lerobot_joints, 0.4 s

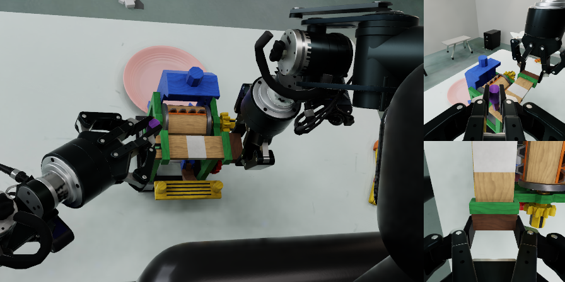R joints 133 -1 -49 90 101 -32 -34, 315 -79 200, 0 -1 -100, 100 -3 0, 50. L joints -81 61 35 -130 -68 -28 -23, 317 84 269, 60 -75 -28, -78 -62 -1, 16. Camera 3 203 857, 42 -30 -85, -15 -95 27
{"right_j1.pos": 133.3, "right_j2.pos": -1.1, "right_j3.pos": -48.6, "right_j4.pos": 89.7, "right_j5.pos": 101.5, "right_j6.pos": -32.4, "right_j7.pos": -34.4, "right_grip.pos": 57, "left_j1.pos": -80.7, "left_j2.pos": 60.6, "left_j3.pos": 35.1, "left_j4.pos": -130.3, "left_j5.pos": -67.8, "left_j6.pos": -28.1, "left_j7.pos": -22.6, "left_grip.pos": 19}

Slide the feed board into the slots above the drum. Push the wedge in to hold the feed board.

{"right_j1.pos": 133.2, "right_j2.pos": -1.1, "right_j3.pos": -48.6, "right_j4.pos": 89.7, "right_j5.pos": 101.5, "right_j6.pos": -32.4, "right_j7.pos": -34.4, "right_grip.pos": 39, "left_j1.pos": -79.6, "left_j2.pos": 57.1, "left_j3.pos": 34.3, "left_j4.pos": -131.2, "left_j5.pos": -66.7, "left_j6.pos": -27.5, "left_j7.pos": -27.4, "left_grip.pos": 2}
